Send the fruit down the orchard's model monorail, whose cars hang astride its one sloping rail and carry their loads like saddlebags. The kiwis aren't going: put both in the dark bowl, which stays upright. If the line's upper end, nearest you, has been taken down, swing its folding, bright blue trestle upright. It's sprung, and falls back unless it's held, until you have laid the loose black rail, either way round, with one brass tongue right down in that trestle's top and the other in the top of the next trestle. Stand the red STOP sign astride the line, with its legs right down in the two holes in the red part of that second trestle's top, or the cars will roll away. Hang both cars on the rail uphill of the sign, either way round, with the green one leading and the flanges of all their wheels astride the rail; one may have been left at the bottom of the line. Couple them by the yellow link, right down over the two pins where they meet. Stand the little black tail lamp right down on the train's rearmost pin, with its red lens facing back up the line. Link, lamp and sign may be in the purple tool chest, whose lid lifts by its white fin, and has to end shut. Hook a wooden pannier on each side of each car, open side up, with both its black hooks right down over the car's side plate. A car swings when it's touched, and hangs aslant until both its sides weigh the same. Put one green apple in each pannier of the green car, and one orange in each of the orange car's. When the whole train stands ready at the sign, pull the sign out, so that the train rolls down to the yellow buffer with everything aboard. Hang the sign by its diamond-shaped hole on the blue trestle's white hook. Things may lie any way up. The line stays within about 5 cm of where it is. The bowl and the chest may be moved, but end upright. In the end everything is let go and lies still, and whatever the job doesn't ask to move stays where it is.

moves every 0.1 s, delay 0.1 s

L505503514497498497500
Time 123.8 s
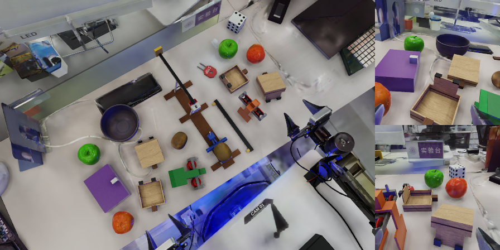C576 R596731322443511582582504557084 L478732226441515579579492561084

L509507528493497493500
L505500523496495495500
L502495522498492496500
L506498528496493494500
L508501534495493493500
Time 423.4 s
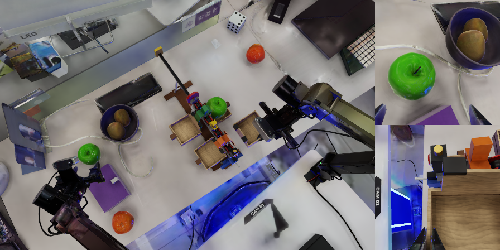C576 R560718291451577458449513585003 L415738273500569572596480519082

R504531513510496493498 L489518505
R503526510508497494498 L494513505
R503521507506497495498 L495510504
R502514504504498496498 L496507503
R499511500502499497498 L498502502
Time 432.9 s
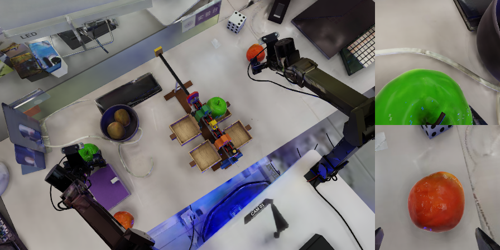C576 R575747378474578557592502539083 L410758286498571570596483520075

R503498504502503499500
R503498503502503499500
R502498503
R502498503
R502498503
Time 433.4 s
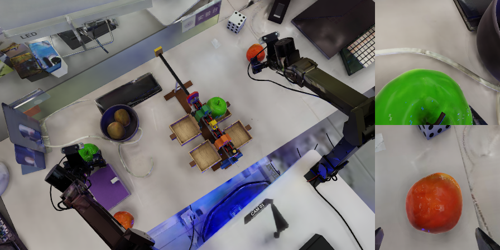C576 R575747379475578558592501538083 L410758286498571570596483520075

R502498503
R502498503
R502498502
R501499501
hold
hold
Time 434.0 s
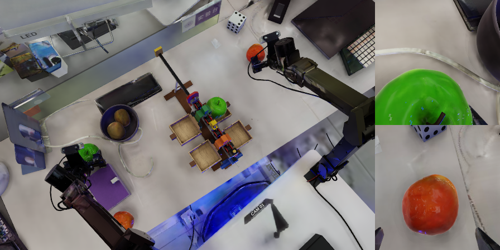C576 R576747380476577559593500537083 L410758286498571570596483520075

R498507507 L501485500
R495516513 L501471499
R494519514 L508460501501502501490
R493516514 L515456502501504502490
R494511512 L517460504502505502490
R496508509 L523464505502507503490
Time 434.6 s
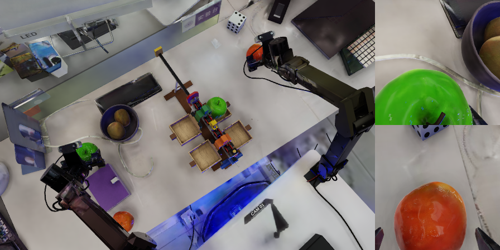C576 R573754385477577559593500537083 L413748286499572570597482519075

R497507507 L530467507502509503490
R496506507 L533465507502510503490
R498505505 L525472506502508503490
R498504504 L526475505502508502490
R498503505 L530475505502509502490
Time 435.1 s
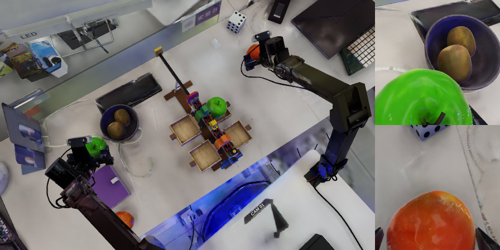C576 R572758387477577559593500537083 L424737288504572570599486509075

R498504505 L536471507502510503490
R499503504 L529475507503508503490
R500501502 L530481507503508502490
L533485507502509502490
L539482510503511503490
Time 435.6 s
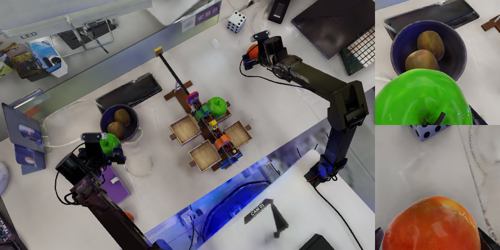C576 R571759389476577559593500537083 L437730290511572569599487498075

L531483509503509503490
R500499501500499500460 L531488509503508503490
R500499501500499500460 L533492508502508503490
R500500500500500500460 L538492511503509504490
R501501500500500500460 L529491510503507504490
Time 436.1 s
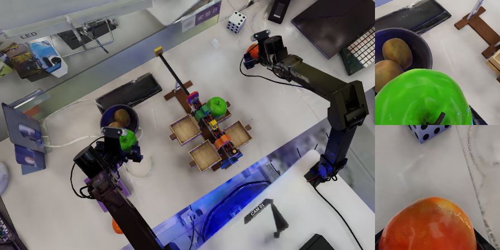C576 R571759389476577560593500536072 L453728293518571567598490484075

R500501500500500500460 L527494510503506504490
L529497510502506504490
L535498512502508504490
L528496510503507503490
L527497509503506503490
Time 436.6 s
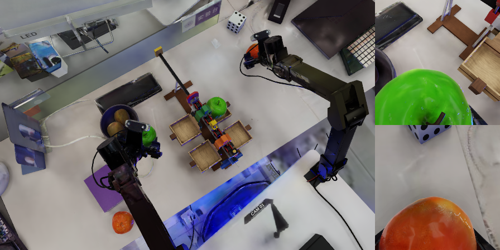C576 R571759389476577560593500536072 L468730298524572565596492473075

L529498510503506503490
L536499513503508503490
L528497511503506503490
L526498510503505503490
L526498510503505503490
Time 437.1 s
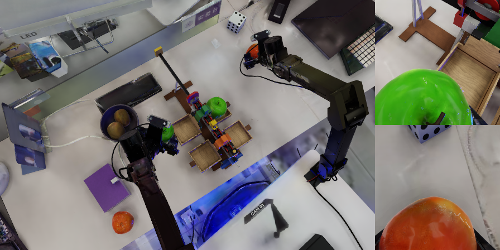C576 R571759389476577560593500536072 L482733302529572563593495463075

L529499510503506503490
L526498509503505502490
L515495506503503502490
L511494505503502502490
L511495505502502502490
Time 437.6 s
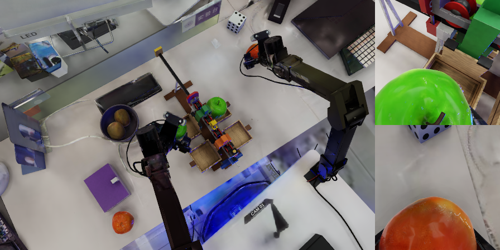C576 R571759389476577560593500536072 L493735305532572562590498456075

L512495505502502501490
L511494505502502501490
L508495505502502501490
L507496504
L508497504
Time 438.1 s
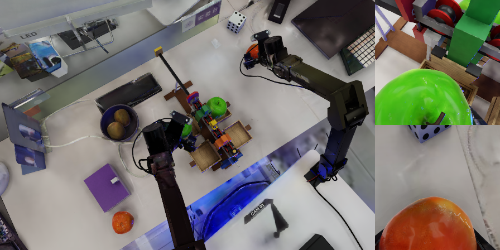C576 R571759389476577560593500536072 L497736306533572561588499453075

L508497504502501501490
L506497503
L503496503
L501496502
L500496502
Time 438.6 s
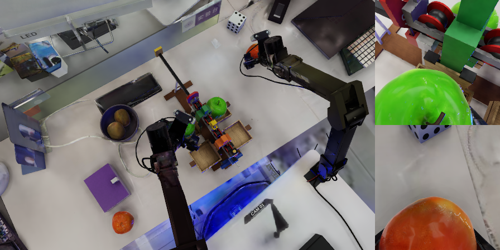C576 R571759389476577560593500536072 L500736307534572561588500452075

L500496502
L501496502
L501496502
L500496502
L500496502
L501496502
L501496502
L500495502
L500496502
L501496502
L501496502
L500496502
L500496502
L501496502
L501496502
L500496502
L500496502
L501496502
L501495502
L500496502
L500495502
L501495502
L502497502
L503498503
L503499504
L503500504
L504501503
L504500503
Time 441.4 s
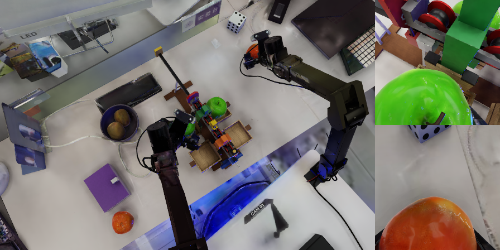C576 R571759389476577560593500536072 L500737307533572561588500452075

L503502503
L501503502
L500503502
L500503502
L501503502
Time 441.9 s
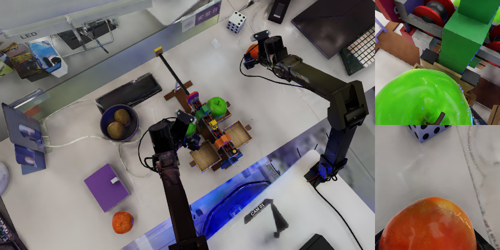C576 R571759389476577560593500536072 L501740308533572561588500452075

L501502501
L500502501
L500503502
L501503502
hold
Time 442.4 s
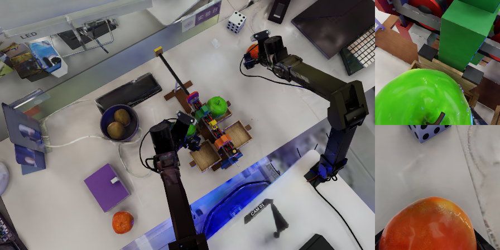C576 R571759389476577560593500536072 L501742308534572561588500452075

hold
L499498501
L499498501
L499498500
hold
hold
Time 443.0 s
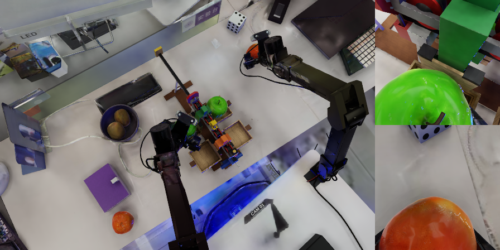C576 R571759389476577560593500536072 L502743308534571562588500452075

hold
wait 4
R500486500 L500499500500500500514
R501472499 L500499500500500500510
R500461493500497500490 L500500500500500500509
R498459487501494501490
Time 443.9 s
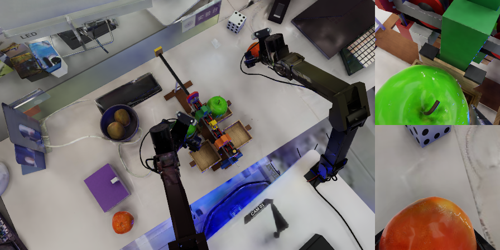C576 R571754389476577559593500537072 L501743308533571562588500452083

R499472486500494500490 L502499501
R497476481499490500490 L499492495
R496476474499487500490 L496486489
R494474471500486501490 L495482486
R494475469501485501490 L496483483
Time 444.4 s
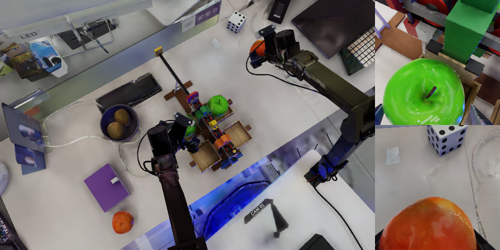C576 R571740381468576557588501548072 L499740305532571562589501454083

R493477467500484500490 L497485481
R494478469500485500490 L497485482500501499500
R493483468500485500490 L492490477500498499500
R492487464500484500490 L488496471500496499500
R492488465499484501490 L486498471500495499500
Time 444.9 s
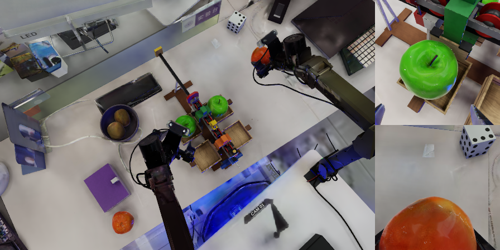C576 R568730368456575549575501566072 L494733295529572563590501457083

R491490466500485501490 L486499472501495499500
R491494466500486501490 L485500471502494499500
R490496465500486500490 L484501470502493499500
R493497475500489500490 L490500481502496499500
R493499474500489501490 L490499481501497499500
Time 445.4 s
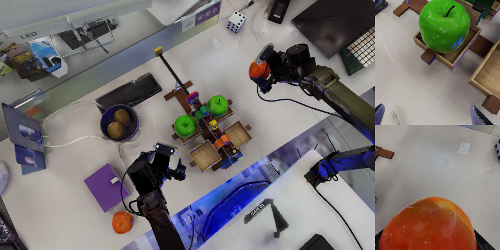C576 R564726353445574539559501581072 L485734280521572566595501469083

R492501469499488501490 L488501475501497499500
R489500464500486501490 L484502469501495499500
R491500473500489501490 L491502479
R492503473500489501490 L491501479501499499500
R491505468500488501490 L489501474501499499500
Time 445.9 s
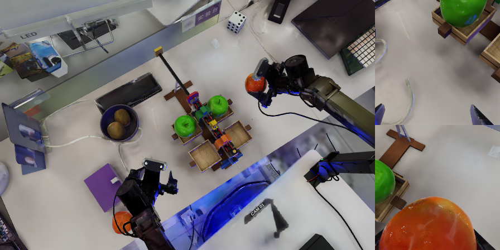C576 R560727340439574530545501589072 L477735269515572568597501477083

R488504463500486502490 L485502468501498499500
R490501473500490502490 L492501478501499499500
R490503474500490502490 L492501478500500499500
R489505470501488502490 L490501474500500499500
R488506463500486502490 L486503468500499498500
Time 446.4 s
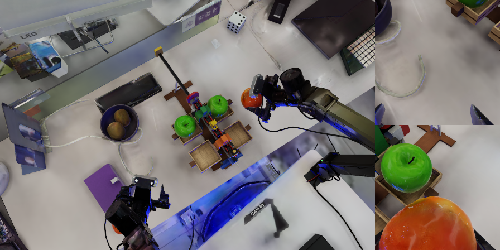C576 R556730327435573519529501596072 L469735256510572569599502483083

R491503473500490502490 L493502478
R491503474500490502490 L493502479501500498500
R490505470501489502490 L490502474502500499500
R488506464500487502490 L486503469501499499500
R491503475500490501490 L493503479
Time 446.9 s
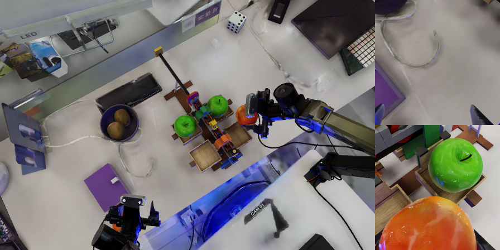C576 R552734313431572508512501599072 L461736242506572569599502489083

R493501480500492501490 L493504480502500498500
R493502480500492501490 L489505476502499498500
R493504477500492501490 L486507470501498498500
R495502484500494502490 L493506480
R497499492500497502490 L492508482502499498500
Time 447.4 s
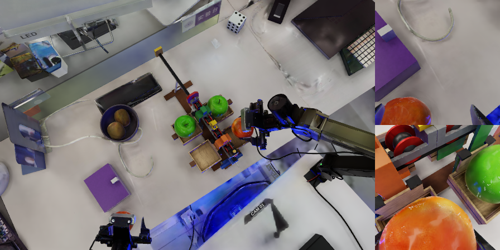C576 R549736303431572500500500600072 L454739229503573569600502494083

R498498497 L490510481503498498500
R499498498 L489512479502497498500
R500499498 L493510484502499498500
R500498498 L497506492503500498500
R499498498 L499505494503500498500
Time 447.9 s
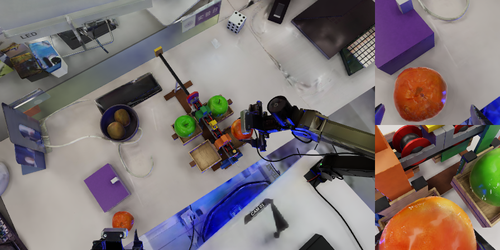C576 R548736302430571499499500600072 L448743219499573568600502500083

R499498498 L499505495503500498500
R500499498 L498506495
R500499498 L499505497502500498500
R499498498 L499504498
R499498498 L499504498503500499500
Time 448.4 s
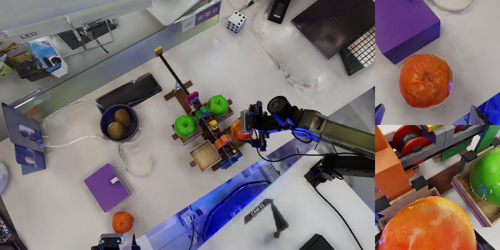C576 R548736302430571499499500600071 L446746215498573569600502502083

R499498498 L499504498
R499498498 L499503499503500499500
R499498498 L500502501503500498500
R499498498 L501501503503500498500
R499498498 L502500504503501498500
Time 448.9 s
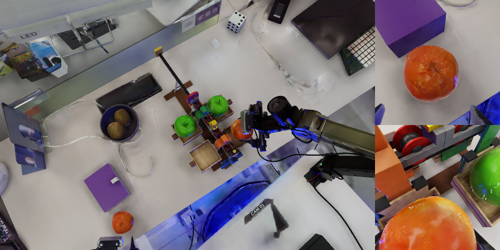C576 R548736302430571499499500600071 L445747213496573569600502503083

L503499504503501498500
L503499504502501498500
L503499504502501498500
L503499504502501498500
L503499504502501498500
L503499504502501498500
L502500503
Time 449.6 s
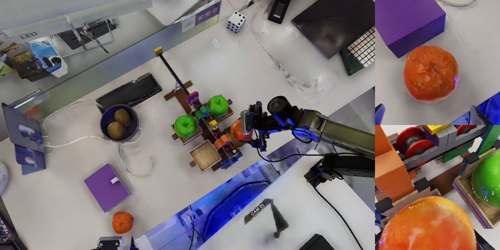C576 R548735301429571498498500600071 L445747213497572569600502503083

L501500502
hold
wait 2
R499502499
R498503498
R497504498
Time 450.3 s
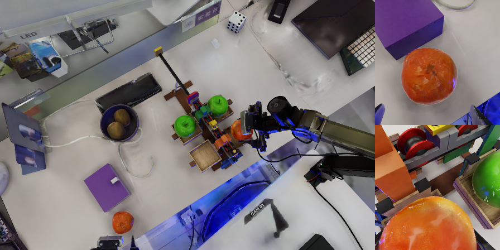C576 R548735301429571498498500600071 L445747214498572570600500503083

R497506498
R497508499
R497508500
R499509501
R500510502
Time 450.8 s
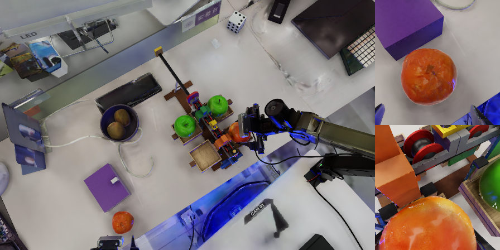C576 R546737299429570497496500600071 L445747214498571570600500502083

R501509502
R501509502
R500510502
R501509502
R501509502
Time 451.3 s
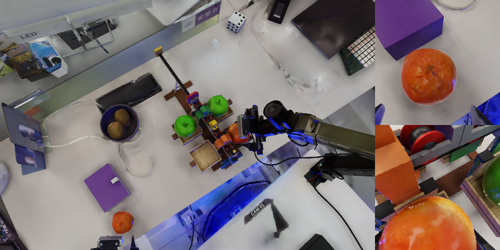C576 R546740299429570497496500600071 L445747214498571570600500502083

R501510502
R500510502
R500506502
R501504502
R501503502
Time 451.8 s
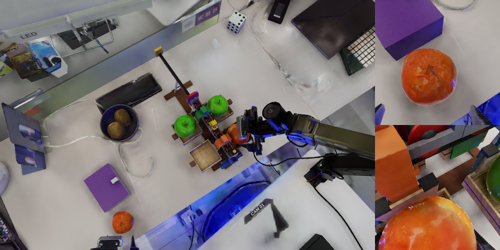C576 R546742299429570497496500600071 L445747214498571570600500502083

R501503502
R501503503
R501503503
R501503502
R501503502
R501503503
R501503503
R501503503
R501503502
R501503502
R501502502
R501502502
R501502502
R501502501
R501502501
R501502501
R501502501
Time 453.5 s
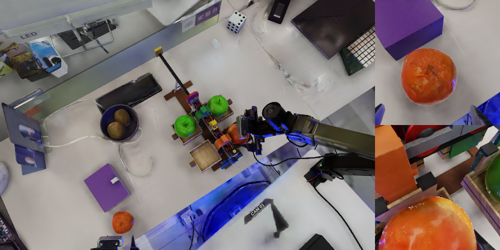C576 R546743299429571498497500600071 L445747214498571570600500502083

R501502501
hold
hold
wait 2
R500500500500500500514 L500507508
R500500500500500500512 L500515516
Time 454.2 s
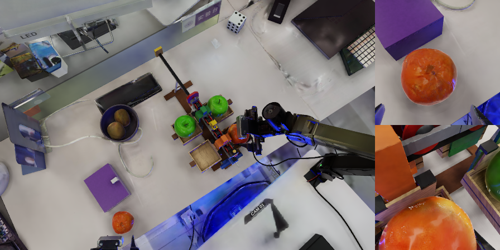C576 R546743300429571498498500600072 L445748214498571570600500502083

R500500500500500500510 L499520520
L497521519
R508493500 L496518515
R515486501 L496515512
R512489499 L496509506
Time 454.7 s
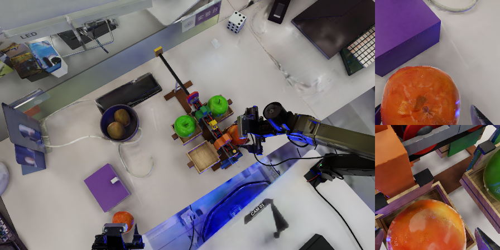C576 R548741300429571499499500600082 L446755223500571571600500501083

R511490497 L497507503
R512489497 L497507502
R512487498 L498508502
R508492497 L498506501
R507494497 L498504499
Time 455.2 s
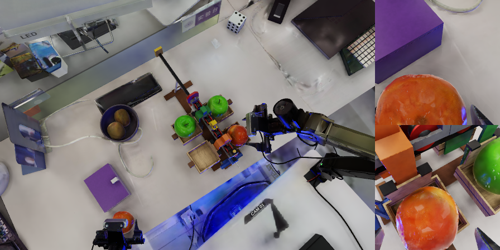C576 R553736300429571500499500600082 L446758226499571571600500501083

R506494497 L498503498
R506493497 L498503498
R506493497 L498503498
R506493498 L498503498
R506493498 L498502498
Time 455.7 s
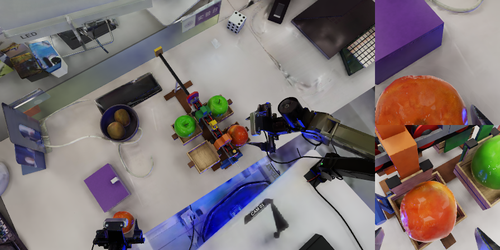C576 R556734300429571500499500600082 L446758226499570571600500501083

R504495497 L498502498499499501460
R502497497 L499502498500499501460
R501498497 L499502499500499500460
R500498497 L499502498499499500460
R500498497 L499502498499499500460
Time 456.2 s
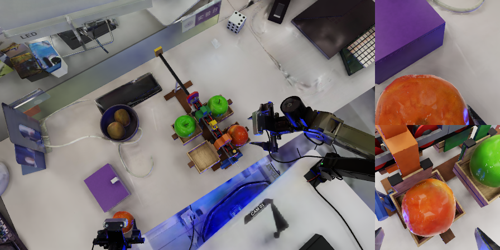C576 R557733300430571499499500600082 L446758226498570571600501502073

R500498498 L499502498498499500460
R500498498 L499502498
R500498497 L499502498
R500499497 L499502498
R500499497 L500502498
R500498498 L499502498
R500499498 L499502498
R500499497 L500502498
R500499497 L499501498
R500499498 L499501498
R500499498 L500502498
R500499497 L500502498
R500498497 L499502498
R500498497 L500501498
R500499498 L500501498
R500499498 L500502498
R500498497 L500502498
R500499497 L500501498
R500499498 L499501498
R500498498 L500502498
R500498497 L500502498
R500499497 L500501498
R500499497 L499501498
R500499498 L499502498
R500499498 L500502498
R500499497 L500501498
R500499497 L500487498
R500499497 L500473498
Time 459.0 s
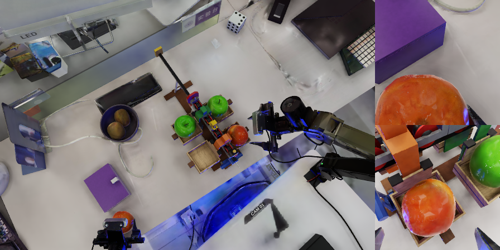C576 R557733300430571499499500600082 L446758226498571570600500502073

R500499498 L509464508501503500490
R500499498 L520465515502507500490
R500499497 L529475521502509499490
R500499497 L531482524503510499490
R500499498 L530486525503510498490
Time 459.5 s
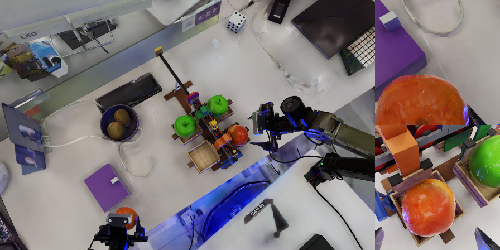C576 R557733300430571499499500600082 L452745231503571570600501494073

R500499498 L521491516503506498490
R500499497 L521490517503505499490
R500499497 L525489521503506499490
R500499498 L529487526503508500490
R500499498 L519491516503505500490
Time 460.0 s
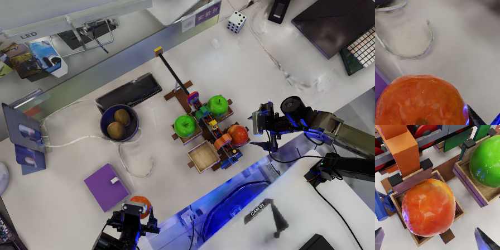C576 R557733300430571499499500600082 L464741240513570570598500482073

R500499497 L518491516502503500490
R500499497 L523490520502504500490
R500499497 L529487525502505500490
R500499498 L518491516502503500490
R500499498 L517491516502502500490
